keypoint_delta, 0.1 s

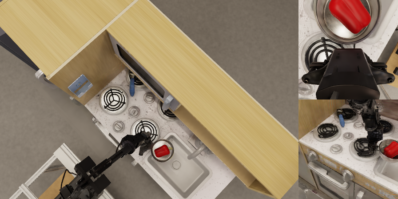R -12 1158 28, 17 98 -8, -36 -1 -93, 22. Camera 1285, 0 98 19, 100 0 0

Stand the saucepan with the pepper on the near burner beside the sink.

R477499514494499487514500527
